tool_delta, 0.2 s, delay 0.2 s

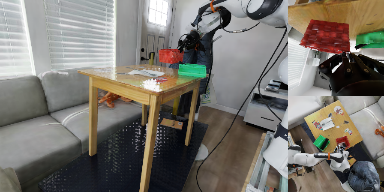R 236 16 1027, -63 60 -49, 68 12 -73, 11. Camera 146, 2 32 95, 100 -7 0

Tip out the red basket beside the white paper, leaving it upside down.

R438465530499531498489
